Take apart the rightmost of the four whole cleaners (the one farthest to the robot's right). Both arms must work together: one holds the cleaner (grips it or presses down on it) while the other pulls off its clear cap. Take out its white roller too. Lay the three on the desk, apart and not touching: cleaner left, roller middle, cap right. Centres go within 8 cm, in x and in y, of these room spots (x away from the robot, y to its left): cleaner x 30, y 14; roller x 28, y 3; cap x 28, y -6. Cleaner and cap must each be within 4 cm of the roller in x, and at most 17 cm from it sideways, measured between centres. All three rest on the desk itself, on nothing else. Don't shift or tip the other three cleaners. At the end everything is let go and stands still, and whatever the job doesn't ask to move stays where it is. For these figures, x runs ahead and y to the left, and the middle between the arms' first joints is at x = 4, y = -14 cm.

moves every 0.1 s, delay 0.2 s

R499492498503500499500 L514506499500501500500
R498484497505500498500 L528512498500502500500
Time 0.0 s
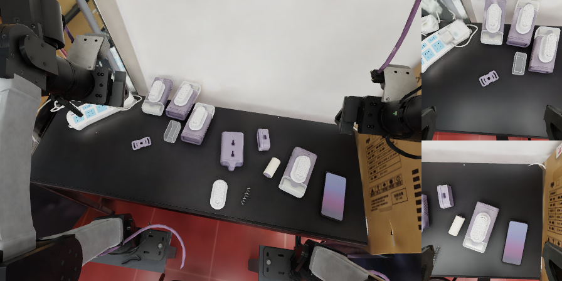C563 R580604312505588547599501487090 L443602330505587550599501488090

R498479496506500497500 L533513497500502499500
R497469494510500496500 L533511496501500499500
R496463491511500496500 L531509498502498499500
R495460489512500496500 L534512497502498499500
R496470491509500497500 L524507499502497499500
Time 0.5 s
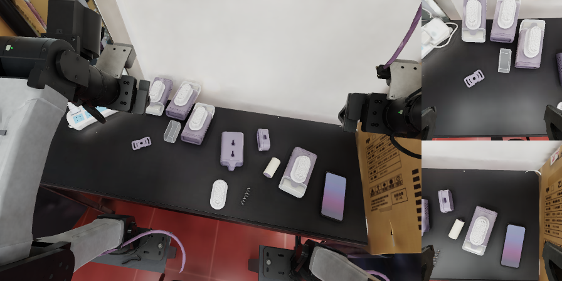C563 R580598311508584553599499487090 L457608330509588547598500480090

R495473491508499497500 L523507499503497499500
R495473491508499497500 L526508500503497499500
R494466490510499496500 L534513498502498499500
R494471491508499497500 L525508499502498499500
R495476491507499498500 L524509502502497499500
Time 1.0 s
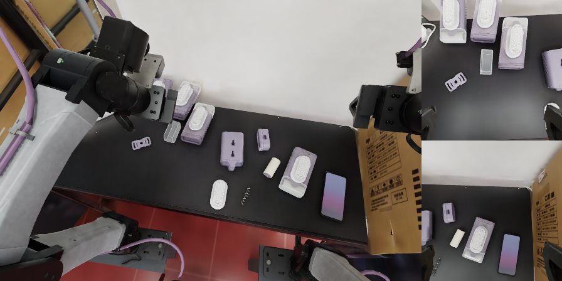C563 R579586309511577563599497486090 L471614328512588546597500476090

R496482492505500498500 L527513502501497499500
R496483493505500498500 L534518501500498500500
R496485494504499499500 L526514501
R497488494503499499500 L525512502501497500500
R497492495 L528512502502498499500
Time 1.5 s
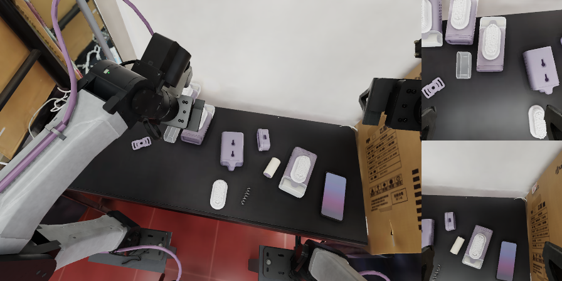C563 R579580308513572568599495486090 L483618327514588546596499473090

R496495496 L535516501
R497496497 L526514501501499500500
R497496497 L526513502501498500500
R497496498 L528513502501498500500
R497497498 L535516501501499500500
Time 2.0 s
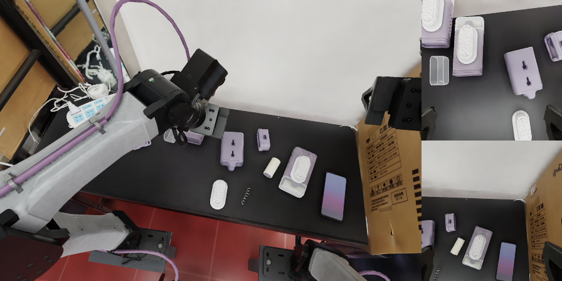C563 R578578307514571569599495486090 L497624326516588546596498470090

R498497498 L528511501
R499499499 L528508502502499499500
L531506503503499498500
L538509504502499498500
L531505503
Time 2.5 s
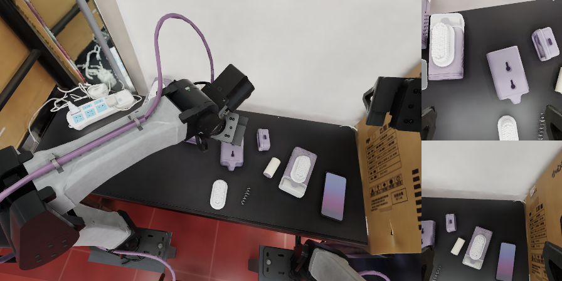C563 R578577306513570570599495486090 L509631325517588544595498468090

L530505504503499498500
L532505503503499498500
L540508502503501498500
L532506503
L530506503
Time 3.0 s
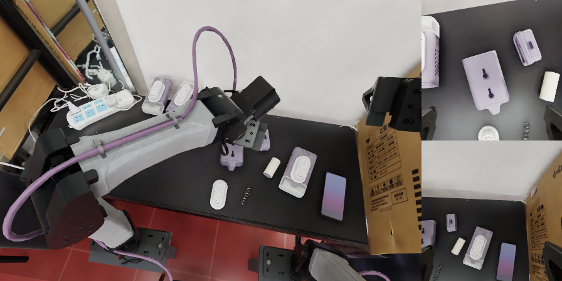C563 R578577306513570570599495487090 L523637324519588543593497464090

L533506503502500498500
L541509503
L531508501
L530508501502500499500
L532508502502500499500
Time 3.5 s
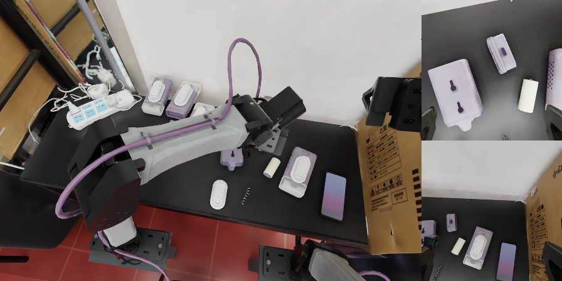C563 R578577306513570570599495487090 L537643324522588542592496461090

L541510502502501499500
L531509501
L529510500501501500500
L531510500
L539512501502501499500
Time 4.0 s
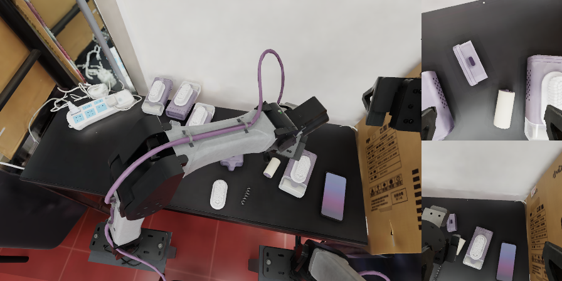C563 R578577306513570570599495487090 L548648324524588541591495458090

L528512499
L526514498501501501500
L529511500501501501500
L534511501
L527513497
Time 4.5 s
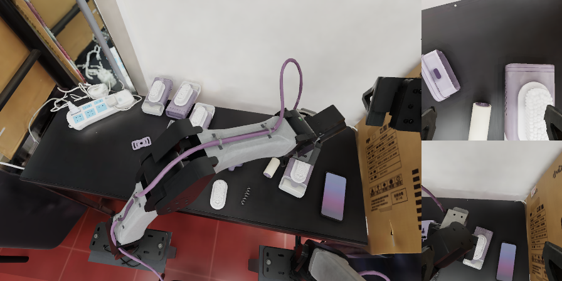C563 R578577306513570570599495487090 L563652324527587541589493455090

L518514496500500503500
L512512497500500504500
L510510500500500503500
L508509500500500503500
L506509499500500503500
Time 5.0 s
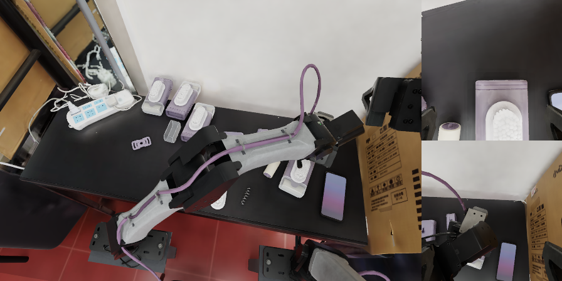C563 R578577306513570570599495487090 L574656323530587540588492453090

L505508497500500504500
L505508497500500503500
L505508497500500503500
L504509497500500504500
L503508498500499504500
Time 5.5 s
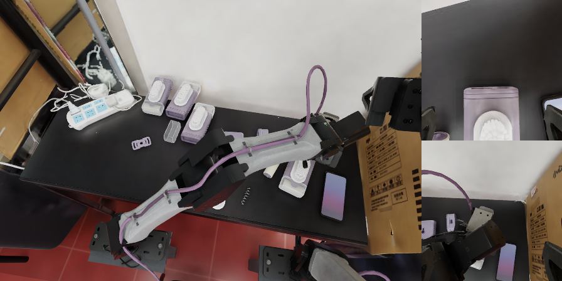C563 R578577306513570570599495487090 L578658323530586540587491452090

L499507498500499504500
L496506498500499504500
L495505499500499503500
L496505499500499503500
L496505499500499503500
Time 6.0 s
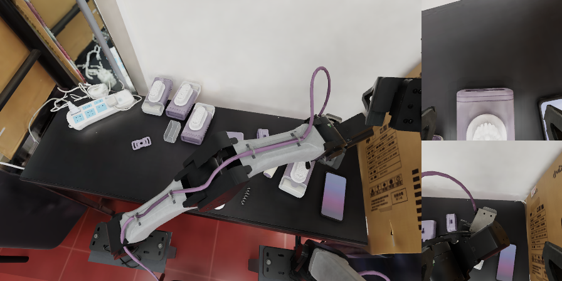C563 R578577306513570570599495487090 L579658323530587540587492452090

L496505500500499503500
L497504500
L499502500
hold
hold
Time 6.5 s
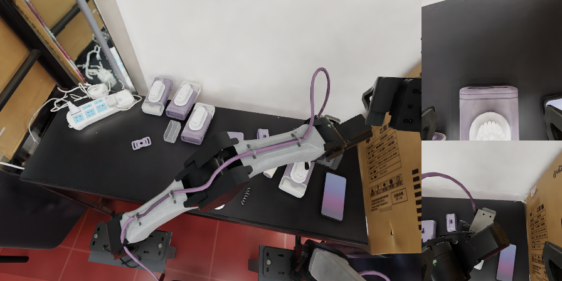C563 R578577306513570570599495487090 L578660323527588540588494452090

hold
hold
hold
L501510500499500502500
L502519500498499504500
L501529499498499505500
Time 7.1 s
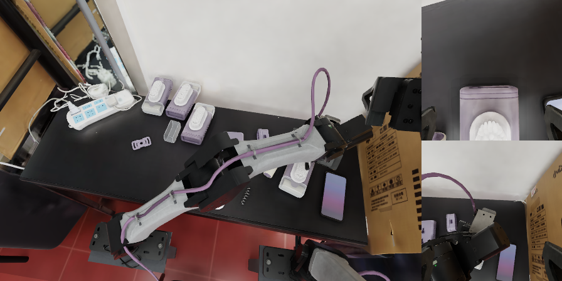C563 R578577306513570570599495487090 L578660323527588540588494452090

L498535498497499507500
L496534498498500507500
L498531499498500505500
L498523499499500504500
L499517500
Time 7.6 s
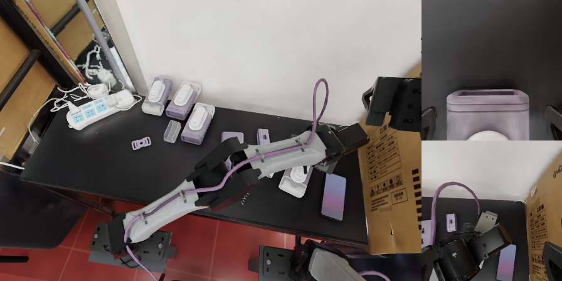C563 R578577306513570570599495487090 L579672323521590538588499453090

L500508500500500501460
L501502500500500500460
L501501500500500500460
L501501500500500500460
L501501500500500500460
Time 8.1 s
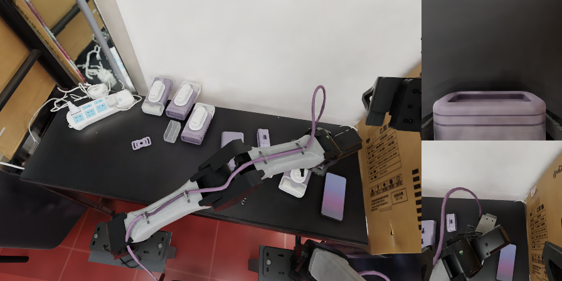C563 R578577306513570570599495487090 L578677323518591537588501453072

L498487499500500498490
L496472499501500496490
L491459498502500495490
L487445498502499493490
L488435499503499491490
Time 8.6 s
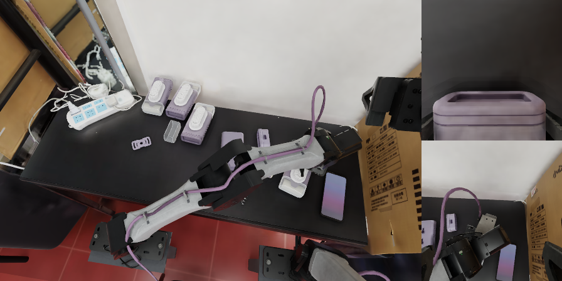C563 R578577306513570570599495487090 L577677322517592536588502453072

L482438502503494490490
L472448504503489491490
L463462504502486494490
L458471504502485495490
L457473507502484495490
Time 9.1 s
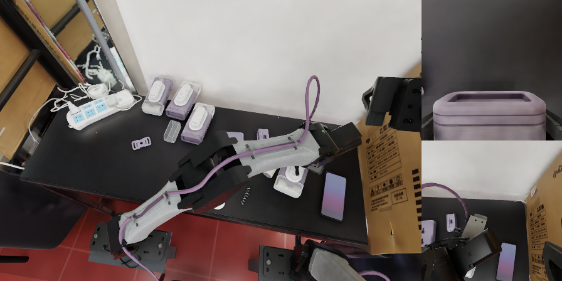C563 R578577306513570570599495487090 L567663319517591538591500459072

L456472509502483494490
L457470510503483493490
L456471509503483493490
L456474507503483494490
R494509500501498500500 L455477506503483495490
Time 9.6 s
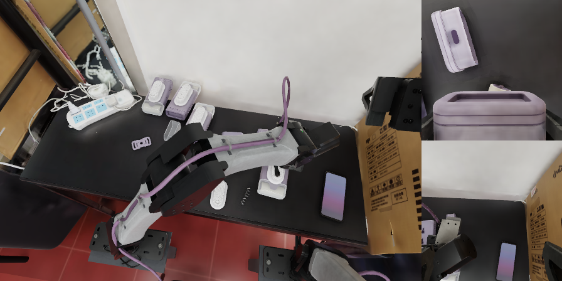C563 R578577306513570570599495487090 L549660319509591540597501477072

R488518500501495501500 L454479506503483495490
R483524499501494501500 L452481506502483496490
R479522500504491500500 L452482506502483496490
R476524501506490500500 L451484505502484496490
R475527502506489501500 L449487503502484497490
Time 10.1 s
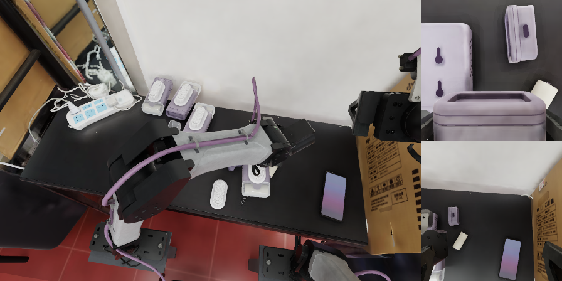C563 R574587306508573568600496492090 L532657319502591542600499496072

R474526503506489501500 L449488502502484498490
R474525505507489501500 L450488503502484498490
R474525505507489501500 L450490503502484498490
R473525505507489501500 L447491501501484499490
R471523505507489502500 L446492500501484499490
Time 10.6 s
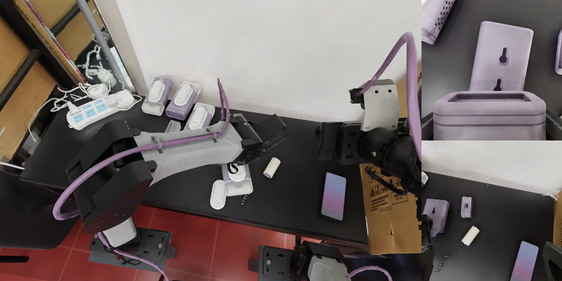C563 R564603305497572569600497507090 L514656320495591542599498516072

R470523505507489502500 L446492499501484500490
R469521504506490503500 L446493499501484500490
R469520504506491503500 L446494498501485500490
R469518504506492503500 L445496497500485501490
R468518503506492502500 L445498496500485501490
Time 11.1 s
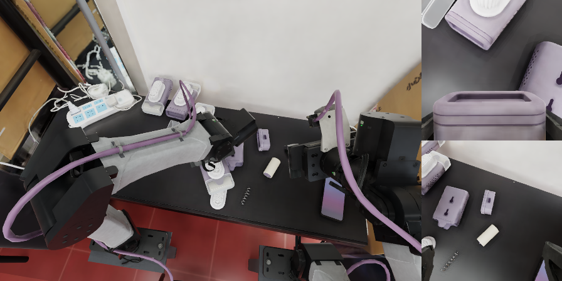C563 R551617304483570569597499525090 L495655321488591540594497535072

R467516503506493502500 L446499496500485501490
R466515504506493503500 L446501495500486501490
R466513505506494503500 L447502495500486501490
R465510505506494503500 L449503495499486501490
R463509505506494504500 L450505495499487501490
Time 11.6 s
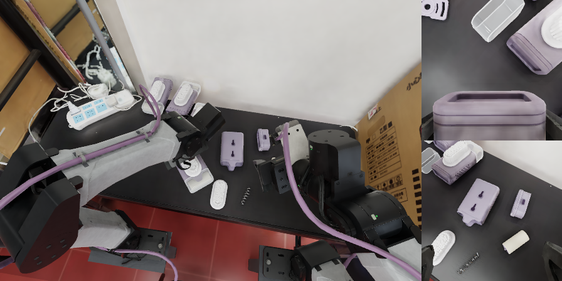C563 R535628302470569566591500542090 L476656320479591536584498554072

R462507505506495504500 L451506495499487501490
R461509505505495504500 L452507495500488501490
R460507505505495504500 L455507496500489500490
R460506505505495504500 L456508497500490500490
R460506505505494505500 L456508497501490500490
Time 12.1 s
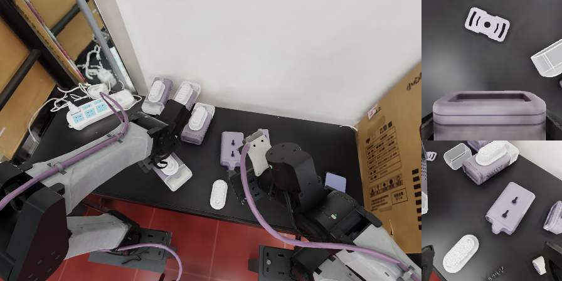C563 R519636301459567562583500555090 L456659320470591529570500571072

R459505505506494505500 L457509497501491500490
R458505505506494505500 L464507497501493499490
R456505504506493505500 L470506499501494499490
R456504504505493506500 L476505499501496498490
R456504504505493506500 L486504498
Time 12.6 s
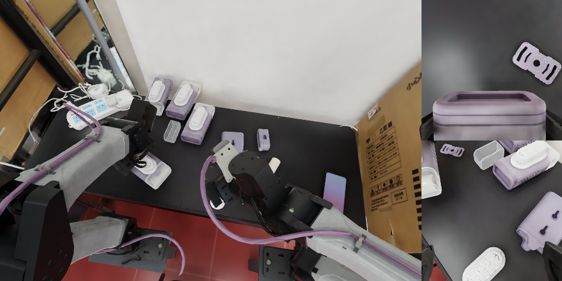C563 R502643300451566557575500566090 L438663319464590522556502583072

R455504504505492506500 L494503497
R454503503505492506500 L501502497500503498490
R452501503505491507500 L502502496
R452496503506491508500 L501502496
R453491505506491508500 L501502495
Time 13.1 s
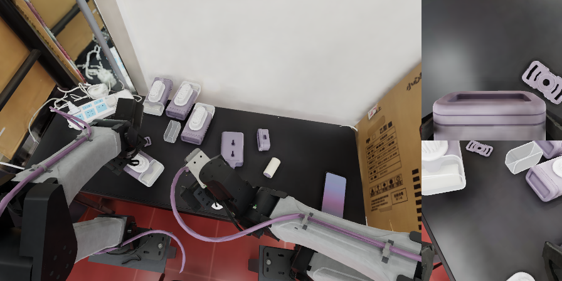C563 R487653298444566550567500574090 L434663320463590522554501584072

R458488505506492508500 L501501496
R464488504505493508500 L501499498
R470489503505494507500
R474490502504495505500
R476490502503496504500
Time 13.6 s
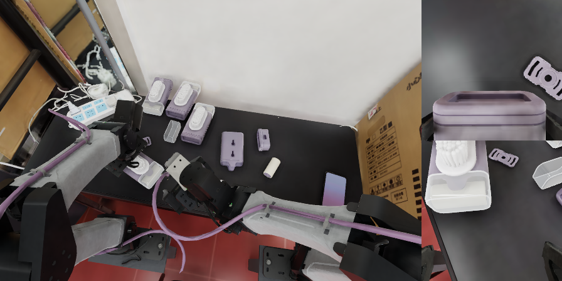C563 R476656298438563547561500579090 L435663319465591523555500583072

R478489502503496504500
R481491501503496504500
R482493501503496504500
R482494500502496503500
R483492501502497503500
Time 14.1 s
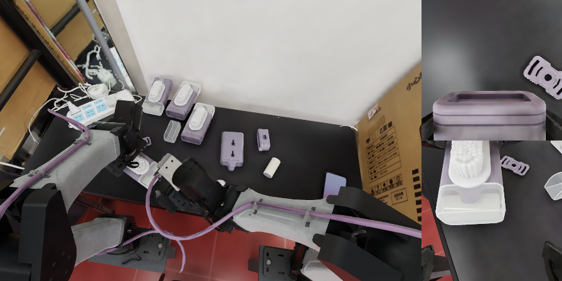C563 R471657298435561545557500582090 L435664318465591523556500583072

R486490501502498503500
R488489501502498503500
R490490501502499503500
R491491501502499503500
R491491501502499503500
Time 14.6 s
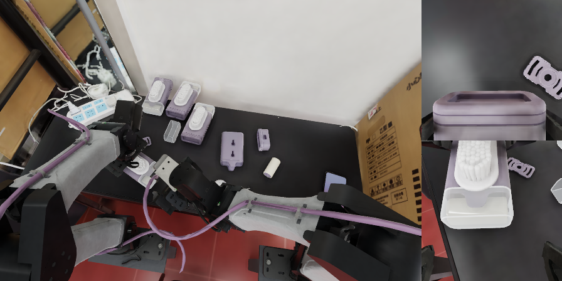C563 R469657298434561544556500583090 L435664318465591523556500583072

R492492502
R495495502
R498498501
hold
hold
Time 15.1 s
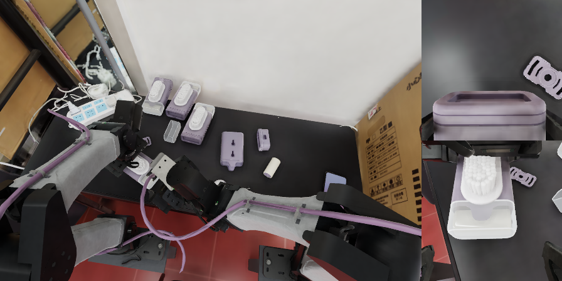C563 R467654299432558545555500583090 L435664318465591523556500583072

hold
R493507503499500498500
R486512507498500497500
R479517510498500496500
R478518511498501496500
R482515509498501496500
R486513507498501497500
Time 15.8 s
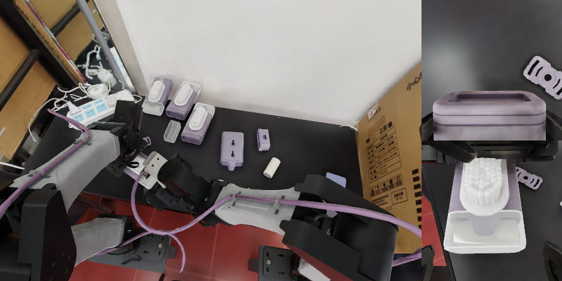C563 R460659301433560543554500584090 L435664318465591523556500583072

R494508504498502497500
R500506502498502498500
R504505500499502498460
R505505500499502498460
R503504499498501498460
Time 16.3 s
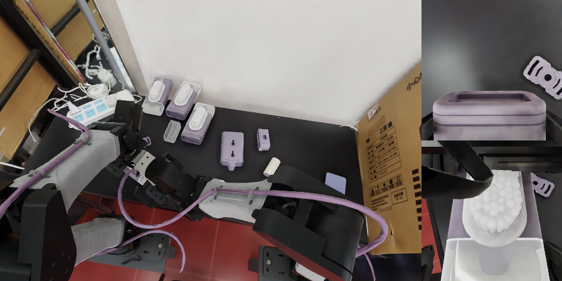C563 R456661303434561544555499584073 L435664318465591522556501583072

R503504499498501498460 L500500502
R503504499498501499460 L500500502
R509504494 L496500505
R516504490 L492500507
R522504486 L489500509
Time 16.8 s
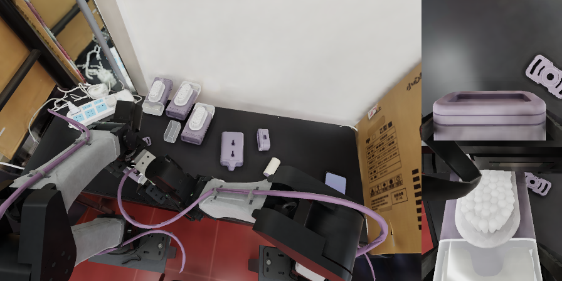C563 R456661303434562544555499584072 L435664318465591522556501583072

R528505483498501498490 L486499513
R537507492497504497490 L483497517503500503490
R538504504499507499490 L487497516502501503490
R539500517500510501490 L493496513501502502490
R541498526502512502490 L496496511501502502490
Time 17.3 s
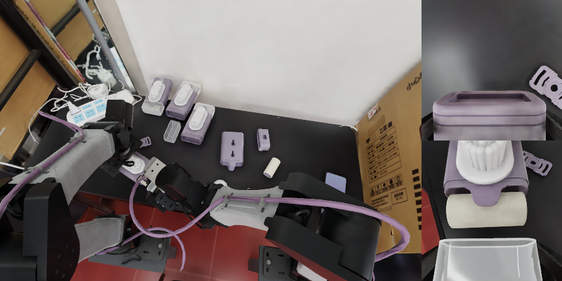C563 R465665298437565542555500583072 L430665319466592522553500585072

R540495530503513503490 L497496509
R527492522503509504490 L498496507
R522495519504508504490 L498497506
R518498517504508504490 L498497506
R520502517504509504490 L498497505
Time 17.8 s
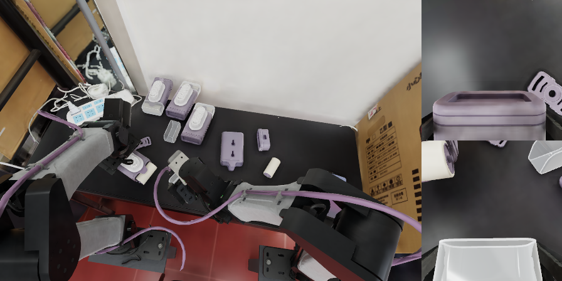C563 R478668306444567549566500576072 L430664320466591522554500584072

R519504517503509503490 L498498503
R515503514503507502490 L499499501
R512505510502506502490
R510506508502505502490
R510508508502505501490
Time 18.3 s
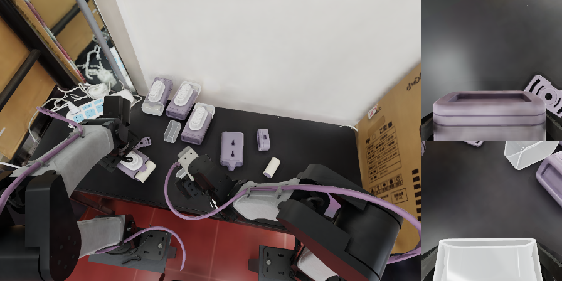C563 R482669309446565554570500571072 L429664322465591523555500584072

R511509508502506501490
R511507508502506501490
R511506508502506501490
R510505508502505501490
R509503507502504501490
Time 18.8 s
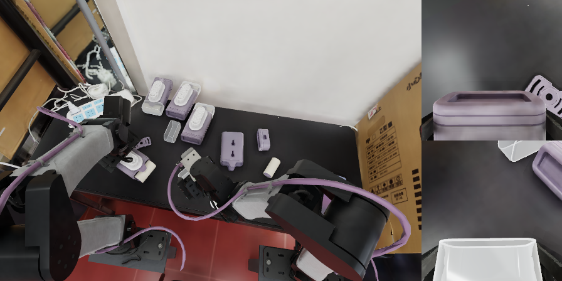C563 R484673310448565555573500569072 L429664322465591523555500584072

R508501506502504501490
R508500505502503501490
R507499505502503501490
R508501504502503500490
R508501505501503500490
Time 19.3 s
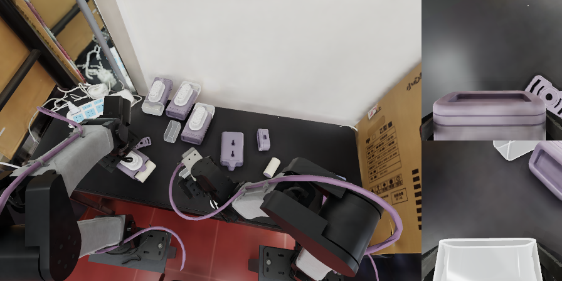C563 R484674311448564557574500568072 L429664322465591523555500584072

R507501504
R504500503
hold
hold
hold
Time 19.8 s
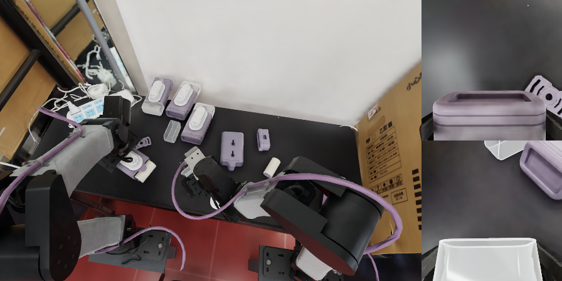C563 R486674312449563559575500566072 L429664322465591523555500584072

R500503499
R501505498499500499490
R501505499
R500503499
R500503499499500499517
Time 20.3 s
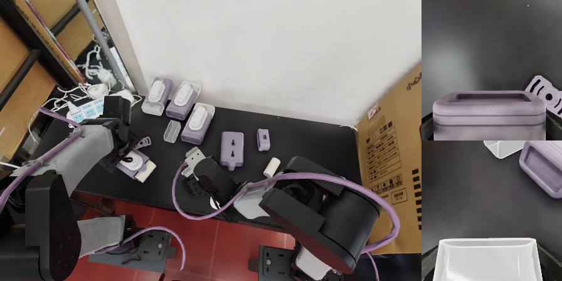C563 R486675312449563559576500565072 L429664322465591523555500584072

R500502498499500499517
R500502498499500499515
R500502498
R500502498
R500502498
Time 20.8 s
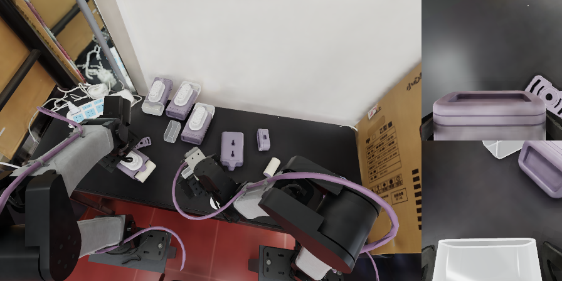C563 R486675312450563559576500565088 L429664322465591523555500584072

R500489499502499502500
R500476500504499505500
R498460499506497506500
R494447499507495507500
R480453494505491505500
R469469487502488502500
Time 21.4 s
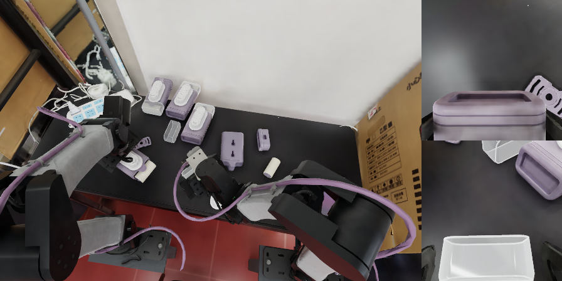C563 R486667312447559561576500565088 L429664322465591523555500584072

R460481483500486499500
R456485479499485498500
R459487481499486498500
R465491484499488498500
R471494485499489498500
